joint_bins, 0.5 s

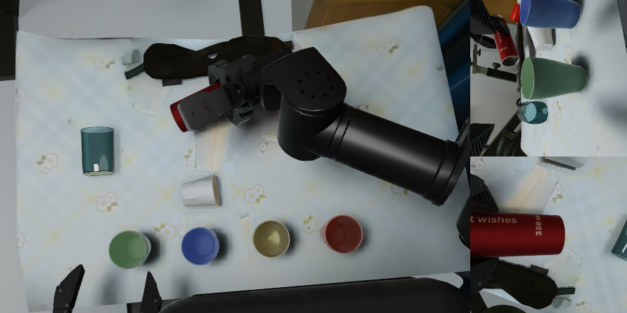R joints -32 -20 68 -86 35 34 60, 418 18 97, 15 23 -96, 91 35 22, 60. L joints -18 62 -122 -110 -158 41 -82, 129 220 158, 86 -16 -49, 19 98 1, 108. Camera 159 19 1009, 15 -1 -99, -9 -100 0

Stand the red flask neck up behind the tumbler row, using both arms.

136 96 161 78 183 136 111 45 98 139 125 93 146 87 166 254
